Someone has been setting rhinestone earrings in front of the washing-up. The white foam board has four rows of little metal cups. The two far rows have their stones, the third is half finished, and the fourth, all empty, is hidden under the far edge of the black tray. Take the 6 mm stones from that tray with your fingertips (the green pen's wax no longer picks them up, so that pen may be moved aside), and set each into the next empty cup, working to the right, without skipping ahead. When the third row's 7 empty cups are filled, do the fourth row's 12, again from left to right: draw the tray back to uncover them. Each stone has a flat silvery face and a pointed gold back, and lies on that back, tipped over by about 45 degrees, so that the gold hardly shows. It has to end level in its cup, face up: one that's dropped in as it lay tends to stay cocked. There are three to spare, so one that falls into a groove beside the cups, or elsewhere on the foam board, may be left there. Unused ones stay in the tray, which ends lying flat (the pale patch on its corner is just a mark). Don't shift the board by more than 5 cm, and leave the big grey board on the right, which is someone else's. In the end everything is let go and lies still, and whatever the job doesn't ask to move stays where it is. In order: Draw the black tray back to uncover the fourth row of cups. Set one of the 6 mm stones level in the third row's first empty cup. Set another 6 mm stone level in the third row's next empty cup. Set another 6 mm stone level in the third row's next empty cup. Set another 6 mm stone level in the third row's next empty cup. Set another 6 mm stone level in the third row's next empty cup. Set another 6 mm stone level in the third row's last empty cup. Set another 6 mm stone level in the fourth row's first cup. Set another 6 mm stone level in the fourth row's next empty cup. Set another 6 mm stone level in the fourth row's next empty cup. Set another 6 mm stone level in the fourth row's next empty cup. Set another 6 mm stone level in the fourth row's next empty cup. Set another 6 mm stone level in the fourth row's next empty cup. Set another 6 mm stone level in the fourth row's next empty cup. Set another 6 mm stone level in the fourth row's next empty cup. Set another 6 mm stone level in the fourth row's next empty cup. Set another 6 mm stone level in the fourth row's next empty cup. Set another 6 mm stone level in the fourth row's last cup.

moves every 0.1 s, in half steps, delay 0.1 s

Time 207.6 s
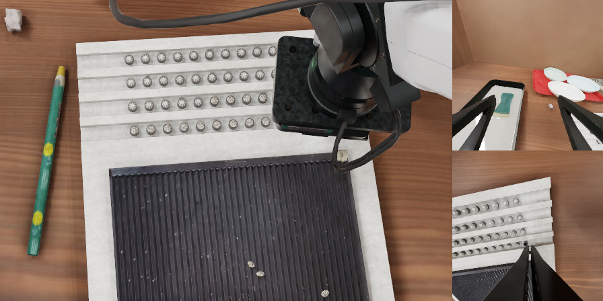C571 R534676319501600507599500489004 L436638314496508600599487505096

R486476523510500505500
R489480517508500503500
R491486511
R494490506
R496494502
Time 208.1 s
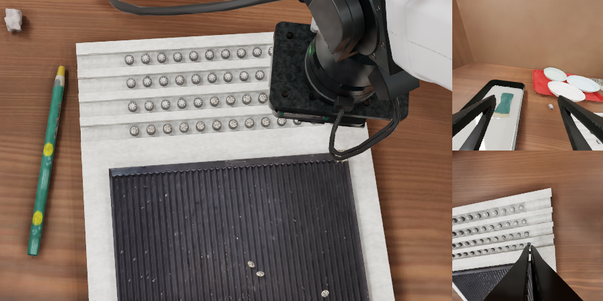C571 R532674321500600510599501489004 L436638314496508600599487505096

R498496500
R500496500
R500496500
R500496500
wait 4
R502506500
R502512500
R502518500
R502524498
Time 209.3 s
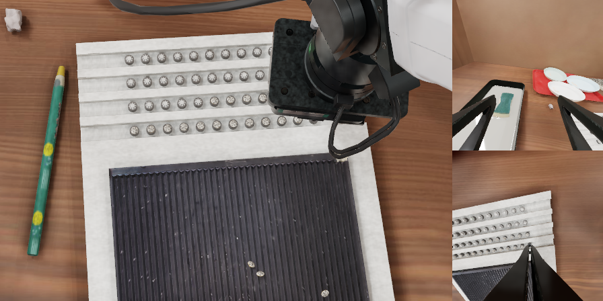C571 R532673322499599512599502489004 L436638314496508600599487505096

R505532492
R507534486494500498500
R509534483490500495500
R509532481490500495500
R509530483490500495500
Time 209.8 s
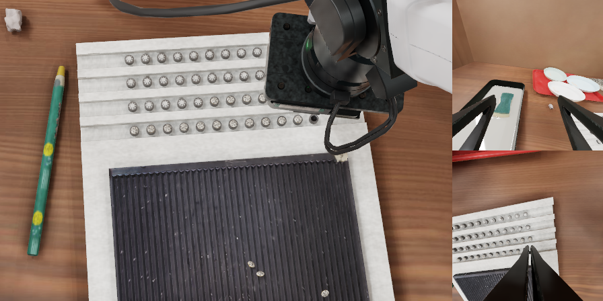C571 R531673323498599514599504489004 L436638314496508600599487505096

R509530483490500495500
R509530483490500495500
R507528484492500497500
R505520488494500498500
R502508496
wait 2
